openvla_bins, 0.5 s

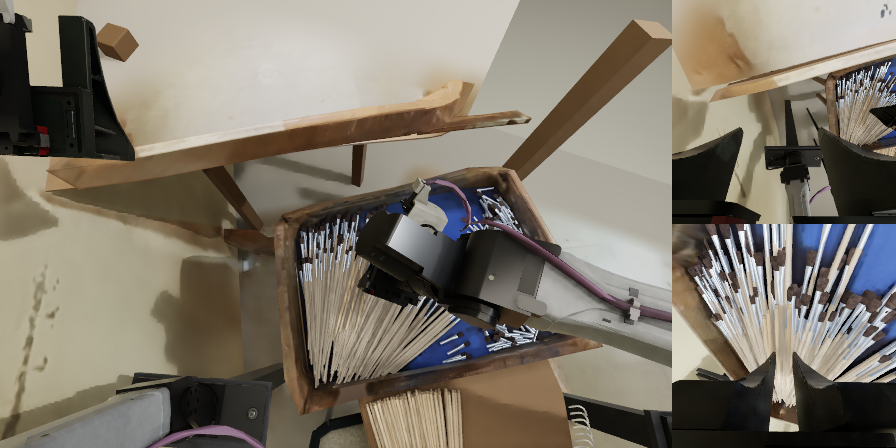R 54 96 526, -30 3 95, 89 38 27, 19. L -249 -78 311, 7 -14 99, 100 6 -6, 87. Camera 577, -3 -34 -94

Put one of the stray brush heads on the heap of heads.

133 107 88 140 118 133 55 128 128 128 128 128 128 255
